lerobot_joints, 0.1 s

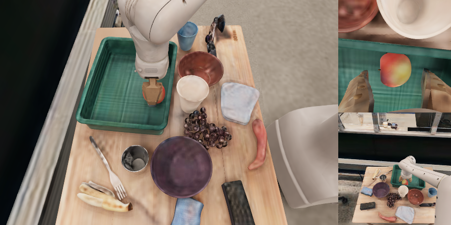R joints -13 58 53 64 -47 77 -137, 644 -161 67, 1 0 -100, 10 100 0, 89. Camera 628 215 623, -4 -46 -89, -100 9 0
{"j1.pos": -13.1, "j2.pos": 58.3, "j3.pos": 52.7, "j4.pos": 64.0, "j5.pos": -46.7, "j6.pos": 77.1, "j7.pos": -137.3, "grip.pos": 61}

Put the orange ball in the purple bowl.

{"j1.pos": -13.0, "j2.pos": 59.2, "j3.pos": 52.5, "j4.pos": 64.0, "j5.pos": -47.1, "j6.pos": 76.5, "j7.pos": -137.3, "grip.pos": 62}
